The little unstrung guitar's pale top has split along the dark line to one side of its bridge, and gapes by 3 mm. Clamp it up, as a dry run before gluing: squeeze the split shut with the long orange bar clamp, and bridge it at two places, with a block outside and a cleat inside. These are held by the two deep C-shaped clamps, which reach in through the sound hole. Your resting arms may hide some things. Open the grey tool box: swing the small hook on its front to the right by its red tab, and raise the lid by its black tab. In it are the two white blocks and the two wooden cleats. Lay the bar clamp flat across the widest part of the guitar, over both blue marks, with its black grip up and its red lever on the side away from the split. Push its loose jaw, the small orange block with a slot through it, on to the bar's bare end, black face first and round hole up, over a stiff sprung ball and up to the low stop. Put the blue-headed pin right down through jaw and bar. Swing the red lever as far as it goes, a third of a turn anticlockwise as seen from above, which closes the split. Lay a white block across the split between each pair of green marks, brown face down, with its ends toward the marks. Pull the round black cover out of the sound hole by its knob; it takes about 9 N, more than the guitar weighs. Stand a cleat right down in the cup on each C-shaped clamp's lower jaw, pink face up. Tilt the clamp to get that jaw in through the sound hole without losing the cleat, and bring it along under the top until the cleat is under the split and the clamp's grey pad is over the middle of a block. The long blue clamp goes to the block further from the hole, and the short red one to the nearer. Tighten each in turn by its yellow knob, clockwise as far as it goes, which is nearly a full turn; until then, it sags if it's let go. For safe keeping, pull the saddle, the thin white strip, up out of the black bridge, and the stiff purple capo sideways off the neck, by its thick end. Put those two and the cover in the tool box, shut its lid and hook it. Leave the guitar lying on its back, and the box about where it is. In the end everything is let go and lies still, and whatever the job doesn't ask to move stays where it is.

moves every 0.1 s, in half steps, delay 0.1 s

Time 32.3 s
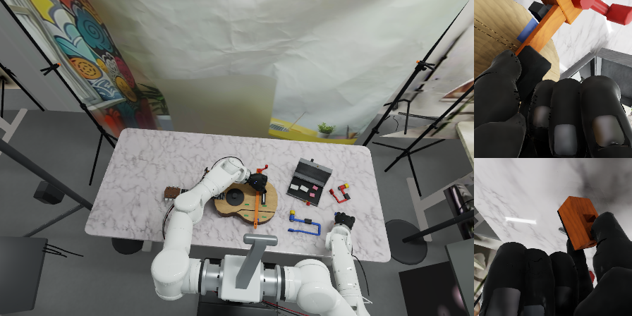C560 R635838345483595525428506430022e605774234 L532832396498599515599503490016e453758336

R512502493524506524490
R512502493526506522490
R509504491524508522490
R507506489524506524490
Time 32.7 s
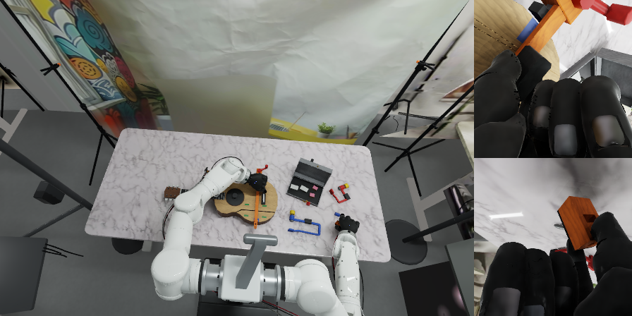C560 R635838345468584544425505434022e599776230 L532832396498599515599503490016e453758336

R510504493524506524490
R511506491524506524490
R510504493526506524490
R510504493524506524490
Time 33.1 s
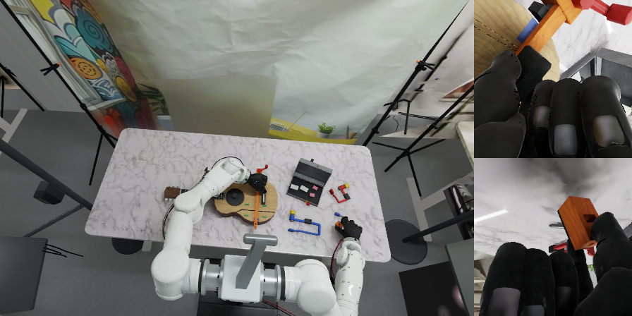C560 R636838344455567559422503437022e593778228 L532832396498599515599503490016e453758336

R508510495522506523490
R508516495519506519490
R504520496509504509490
R504518496
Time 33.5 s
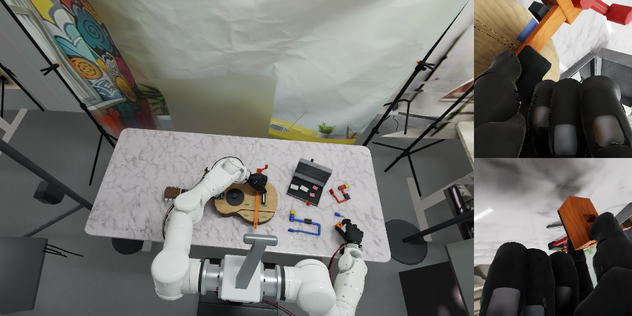C560 R637840343449551569420501440022e590781229 L532832396498599515599503490016e453758336

R500516500
R498518500
R498516500
R498510500
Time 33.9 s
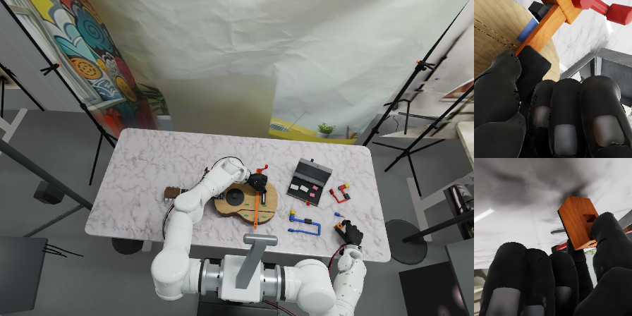C560 R638843343449550570419501441022e590782230 L532832396498599515599503490016e453758336

R498506500
hold
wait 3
R498502500500498502514
R498502498500498502514
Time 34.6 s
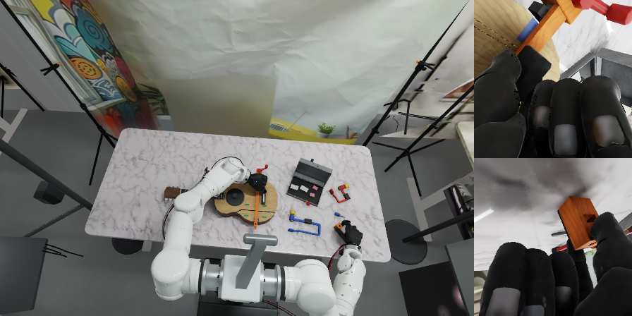C560 R638844343449550570419501441022e590782231 L532832396498599515599503490016e453758336

R500502498500500500510
hold
hold
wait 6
R504476496500500500515
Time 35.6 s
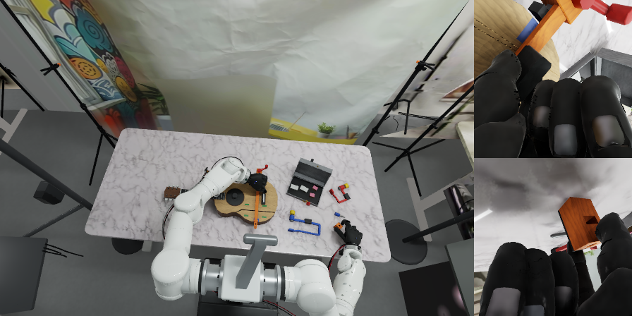C560 R637844343449550570420500440028e590782231 L532832396498599515599503490016e453758336

R505454492500500500515
R508448493500496494507
R506456498499492488500
R502468500497486480500
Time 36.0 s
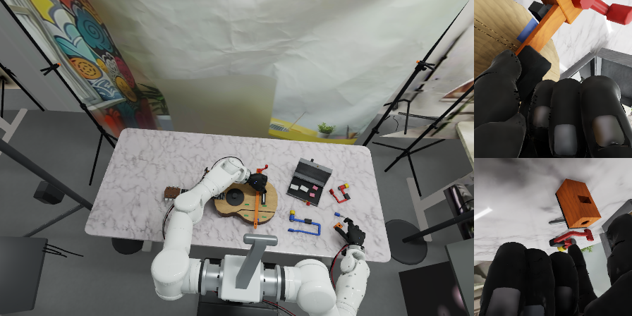C560 R638836341449551569421502439042e591780227 L532832396498599515599503490016e453758336

R500476502496480474500
R498480504496478470500
R500482502496480470500
R496482502496478472500
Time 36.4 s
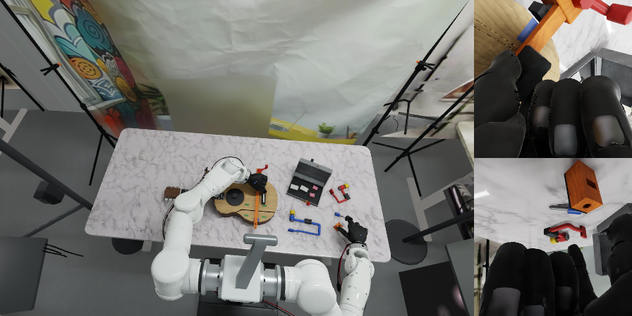C560 R639832342451563560431514429042e595776226 L532832396498599515599503490016e453758336

R496482502496478472500
R498484504496478470500
R498484504496478470500
R496488502496478472500
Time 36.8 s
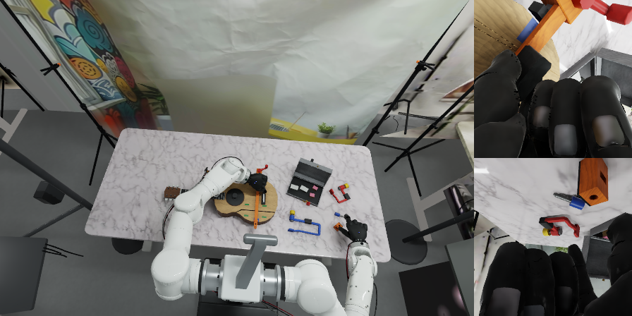C560 R639829342458575551448525419042e599772225 L532832396498599515599503490016e453758336

R496492502496478472500
R496496502496478470500
R496498502496478470500
R496500502496480472500
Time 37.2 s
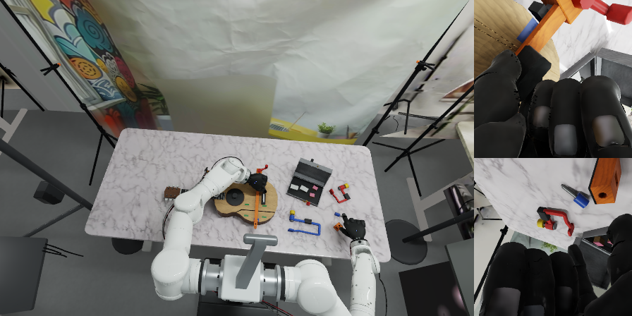C560 R638827342468585542468532411042e604767225 L532832396498599515599503490016e453758336

R498500504496480470500
R496500504496478470500e528472506
R496498502496478472500e528470506
R496500500494478472500
